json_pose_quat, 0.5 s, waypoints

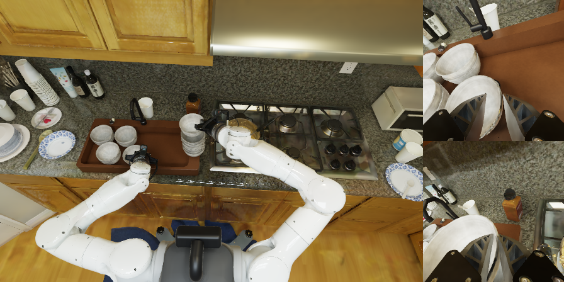R 579 9 305, 74 45 -50, 32 -89 -33, 3. L 531 317 98, 76 23 -61, 4 -95 -31, 23. Camera -81 -24 1113, 56 -1 -83, 2 -100 2
{"right": {"position": [0.579, 0.009, 0.305], "rotation": [0.224, -0.865, -0.067, -0.445], "gripper": 0.003}, "left": {"position": [0.531, 0.317, 0.098], "rotation": [0.150, -0.896, 0.048, -0.414], "gripper": 0.023}}

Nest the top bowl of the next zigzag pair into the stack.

{"right": {"position": [0.580, 0.011, 0.272], "rotation": [0.225, -0.864, -0.066, -0.445], "gripper": 0.000}, "left": {"position": [0.537, 0.318, 0.077], "rotation": [0.150, -0.897, 0.049, -0.413], "gripper": 0.026}}
